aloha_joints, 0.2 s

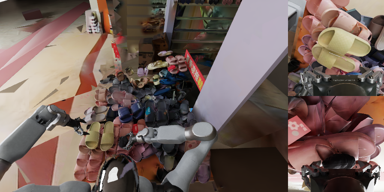R joints -124 -54 76 122 -87 12 5, 387 53 251, 17 69 -71, -98 20 -4, 101. L joints 61 39 -26 -104 104 -28 -65, 409 296 432, 22 -44 -87, 90 44 0, 101. Camera -101 -65 1274, 70 -5 -71, -4 -100 3
[1.069, 0.684, -0.451, -1.807, 1.815, -0.496, -1.128, 1.00, -2.168, -0.934, 1.321, 2.131, -1.511, 0.211, 0.094, 1.00]

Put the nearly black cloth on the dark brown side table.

[1.069, 0.684, -0.451, -1.807, 1.815, -0.496, -1.128, 1.00, -2.179, -0.946, 1.327, 2.124, -1.508, 0.207, 0.086, 0.60]
